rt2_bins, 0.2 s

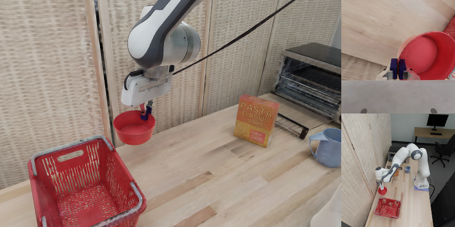R 512 218 159, -5 18 -98, -43 88 18, 2. Camera -77 519 560, 72 -47 -51, -55 -84 1

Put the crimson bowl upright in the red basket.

0 113 158 151 126 125 163 255
